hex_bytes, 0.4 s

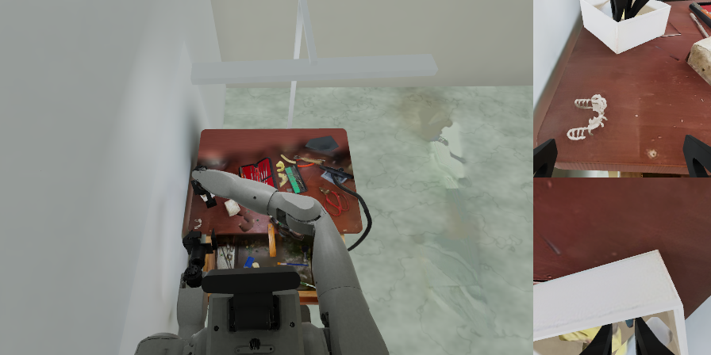R -288 1177 566, -12 98 18, -92 -5 -38, 16. L -284 1182 367, -2 38 93, 100 -2 3, 89. Camera 1210, -1 88 47, 100 1 0

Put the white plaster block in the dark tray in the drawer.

82C7C371A80481A800D0F800800800800800800027
